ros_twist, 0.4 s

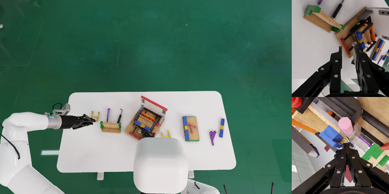R 532 33 78, 81 53 -27, -55 51 -66, 0. L 493 322 281, 34 -50 -80, 43 -67 61, 20. Camera 75 8 1393, 47 1 -88, 4 -100 1

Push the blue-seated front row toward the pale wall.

right_twist: {linear: {x: 0.023, y: -0.013, z: 0.000}, angular: {x: 0.00, y: 0.00, z: 0.00}}
right_gripper: {position: 0.000}
left_twist: {linear: {x: 0.000, y: 0.000, z: 0.000}, angular: {x: 0.00, y: 0.00, z: 0.00}}
left_gripper: {position: 0.021}
